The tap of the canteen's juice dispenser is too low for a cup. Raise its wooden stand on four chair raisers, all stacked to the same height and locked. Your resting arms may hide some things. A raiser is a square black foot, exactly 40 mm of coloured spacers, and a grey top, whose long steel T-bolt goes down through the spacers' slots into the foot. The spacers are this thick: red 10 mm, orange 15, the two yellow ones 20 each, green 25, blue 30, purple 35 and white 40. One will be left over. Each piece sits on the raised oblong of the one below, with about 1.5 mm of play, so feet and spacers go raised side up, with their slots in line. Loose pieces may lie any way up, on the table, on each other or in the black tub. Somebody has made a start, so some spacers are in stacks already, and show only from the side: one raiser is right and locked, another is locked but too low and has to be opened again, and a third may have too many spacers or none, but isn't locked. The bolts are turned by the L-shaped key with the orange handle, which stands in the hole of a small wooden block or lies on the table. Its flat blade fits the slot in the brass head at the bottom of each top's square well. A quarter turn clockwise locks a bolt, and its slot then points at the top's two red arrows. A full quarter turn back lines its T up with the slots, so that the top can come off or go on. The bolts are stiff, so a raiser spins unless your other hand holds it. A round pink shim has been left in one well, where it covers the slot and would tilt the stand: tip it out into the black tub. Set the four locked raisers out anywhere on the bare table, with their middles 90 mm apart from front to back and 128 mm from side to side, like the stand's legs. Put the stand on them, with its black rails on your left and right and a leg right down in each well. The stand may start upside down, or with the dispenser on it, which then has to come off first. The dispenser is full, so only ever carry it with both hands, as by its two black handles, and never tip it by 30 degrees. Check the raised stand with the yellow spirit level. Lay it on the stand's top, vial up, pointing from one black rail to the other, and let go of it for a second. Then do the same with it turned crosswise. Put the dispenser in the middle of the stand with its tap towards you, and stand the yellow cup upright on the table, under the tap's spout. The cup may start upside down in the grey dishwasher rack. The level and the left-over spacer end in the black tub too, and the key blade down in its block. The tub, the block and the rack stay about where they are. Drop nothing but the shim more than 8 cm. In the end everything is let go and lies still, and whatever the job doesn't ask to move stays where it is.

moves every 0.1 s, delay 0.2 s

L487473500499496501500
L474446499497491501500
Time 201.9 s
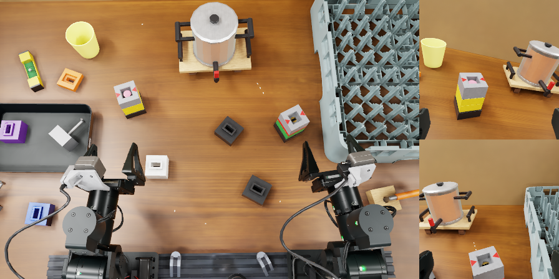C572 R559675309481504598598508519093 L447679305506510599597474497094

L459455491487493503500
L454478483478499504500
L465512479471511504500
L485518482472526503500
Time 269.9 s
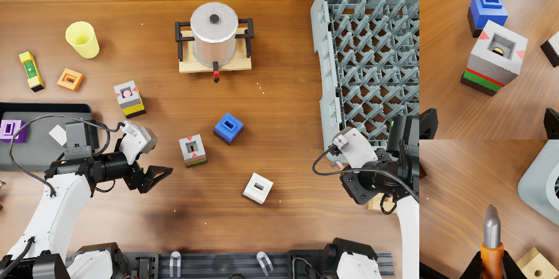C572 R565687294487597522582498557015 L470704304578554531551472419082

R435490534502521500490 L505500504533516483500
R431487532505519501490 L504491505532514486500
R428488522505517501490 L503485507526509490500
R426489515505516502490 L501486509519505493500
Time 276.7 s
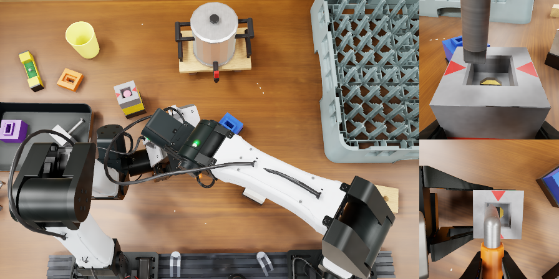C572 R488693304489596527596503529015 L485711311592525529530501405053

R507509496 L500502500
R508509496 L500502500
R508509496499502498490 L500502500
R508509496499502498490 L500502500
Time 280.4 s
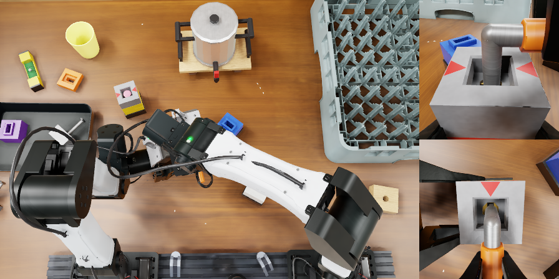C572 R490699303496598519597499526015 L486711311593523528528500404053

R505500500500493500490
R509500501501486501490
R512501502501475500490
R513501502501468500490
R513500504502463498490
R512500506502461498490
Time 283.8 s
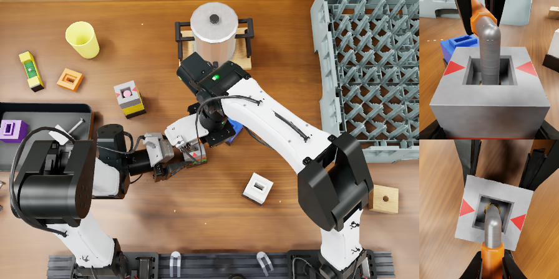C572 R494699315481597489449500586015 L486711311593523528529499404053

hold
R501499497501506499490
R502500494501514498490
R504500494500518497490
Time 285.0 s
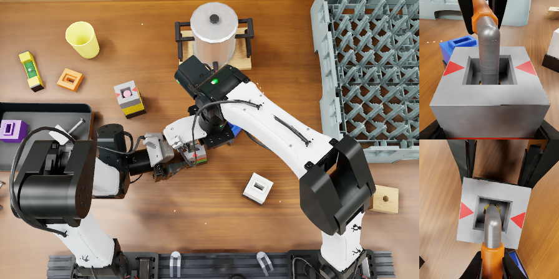C572 R495696314485599493456500590015 L486712311593524528529500404063

R508475491498513501490 L502493497501502498500
R528477484498520501490 L496487499504502497500
R544473481499527503490 L489482501505501497500
R563469475500535503490 L482479504507500497500
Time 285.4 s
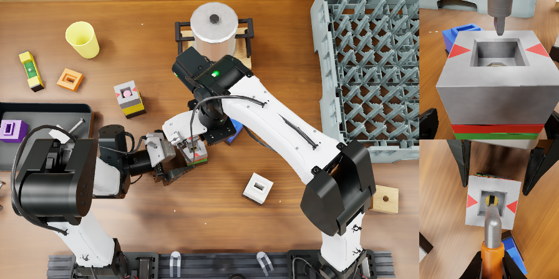C572 R497690313486599493456500590015 L485714311592527529531499405081

R570469473500541503490 L479476508510501498500
R570473473499544503490 L473477505510502498500
R569476473498546504490 L468475504513503499500
R569479472497546503490 L477479497515505498500
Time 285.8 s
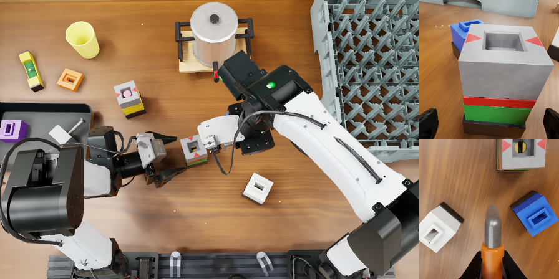C572 R523678306482598502485496599015 L476712309591529530535488407081

R569481471497546503490 L487484492517507498500
R569490468496546503490 L496486496516507499500
R568499466495545503490 L497487505516504499500
R565518465494543503490 L497488510514502498500
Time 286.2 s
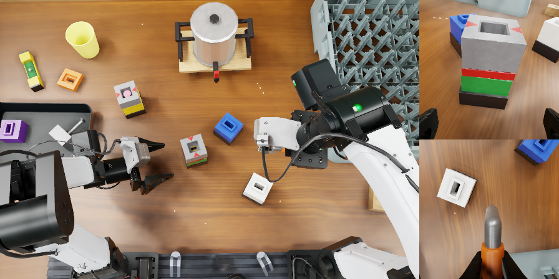C572 R549672298484598508523495597015 L472711304592529527530491405081

R560532467494541504490 L498489509508501497500
R556543468494538505490 L498489508506500497500
R552545472496535506490 L498490508504500496500
R549545473497533507490 L499492506503500497500
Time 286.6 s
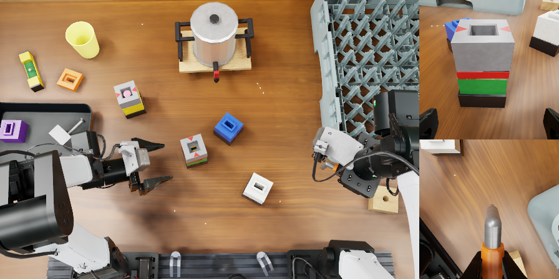C572 R570680289488599509556500583015 L472710305592528527528498404081

R547544473497531507490 L500494504502500498500
R546543476499529507490 L500497501
R545543478500527507490
R539537483502524506490
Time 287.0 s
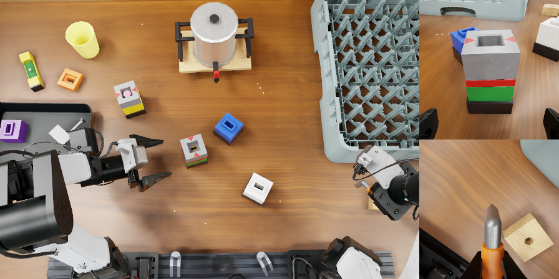C572 R591694281490599510579502562015 L472708306593524528528500404081

R534531487503521505490
R524521495504517503490
R516514499505515501490
R503508502504513502490
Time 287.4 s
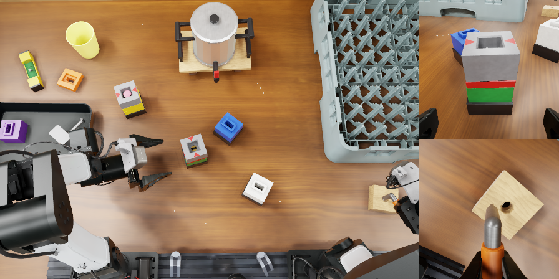C572 R608704276493599513587500549015 L472708306593524528528500404081

R495506502503512504490
R491506502503512506490
R491506502503512506490
R491506502503512506490
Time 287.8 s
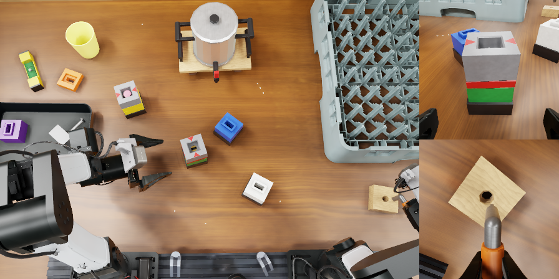C572 R611704276496599514587497548015 L472708306593524528528500404081

R491506502502512506490
R493504502502512505490
R496502502501511503490
R498501501501510502490
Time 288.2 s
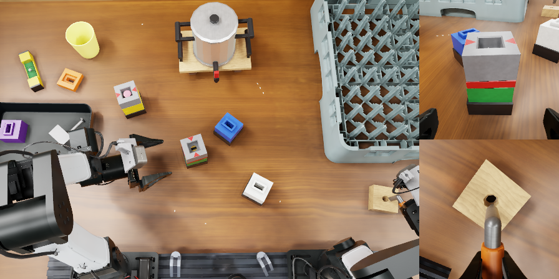C572 R610705276493598516588499547015 L472708306593524528528500404081

R500499500500508501490
R500499500500506501490
R501499500500503500490
hold
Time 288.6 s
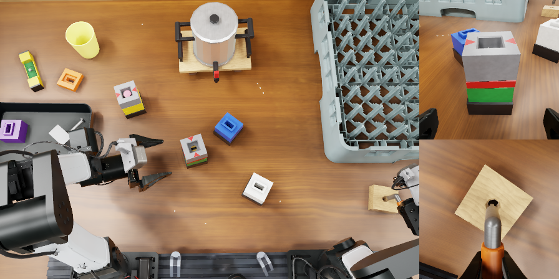C572 R609706277492598517592501540015 L472708306593524528528500404081

hold
hold
R498493499500505499490
R496487499500510498490
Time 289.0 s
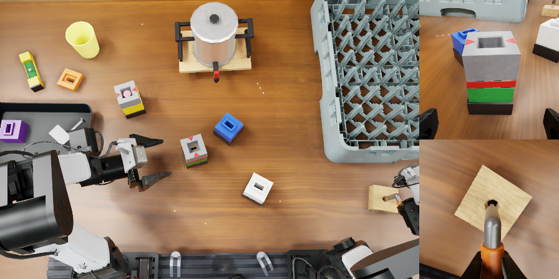C572 R609706277492598517592501538015 L472708306593524528529500404081

R494488498500517498490
R491494497499522500490
R491504497498523502490
R491511497497521503490
